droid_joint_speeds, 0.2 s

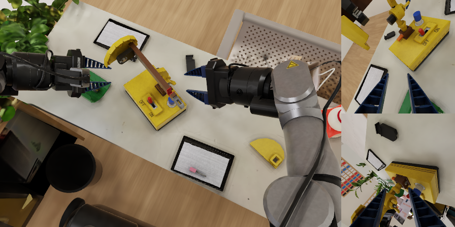R joints -89 -53 104 -47 7 -62 121, 510 -105 111, 9 77 -64, -70 -41 -59, 42. L joints -32 67 -35 -111 -94 -32 -34, 454 121 101, 49 -68 -55, -85 -26 -45, 36. Camera 228 -157 758, 27 10 -96, 35 -94 0

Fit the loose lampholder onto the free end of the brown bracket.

[-0.24, 0.12, -0.40, -0.16, 1.46, 0.28, -0.22, 0.58, -1.41, -0.04, -0.42, 1.26, 0.95, -2.13, 0.79, 0.64]
